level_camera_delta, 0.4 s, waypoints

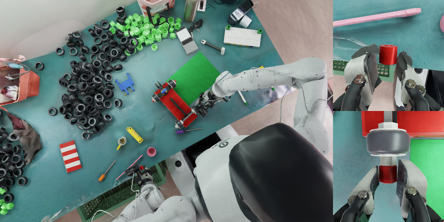R 188 1196 84, -39 85 -36, -67 0 74, 23. L -137 1222 -276, -29 87 40, 82 1 57, 22. Camera 1265, 0 100 4, 100 0 0

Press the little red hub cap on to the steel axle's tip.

R500500500500500500477 L527443541494529498478
